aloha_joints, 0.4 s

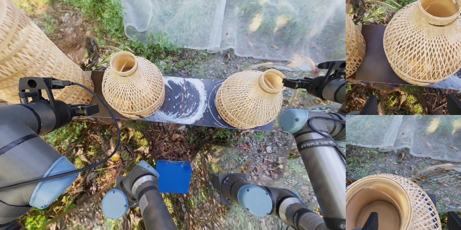R joints -100 -79 -118 -34 94 -10, 513 -504 337, 65 -5 -76, 0 -100 6, 88. L joints -46 -53 -111 -85 73 40, 371 361 428, 48 2 -88, 1 -100 -2, 87. Camera 204 55 890, 27 -1 -96, -2 -100 1
[-0.801, -0.926, -1.930, -1.479, 1.271, 0.703, 1.00, -1.739, -1.375, -2.066, -0.586, 1.644, -0.172, 1.00]

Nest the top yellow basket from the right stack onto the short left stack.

[-0.801, -0.926, -1.930, -1.479, 1.271, 0.703, 1.00, -1.740, -1.404, -2.081, -0.543, 1.645, -0.172, 0.61]
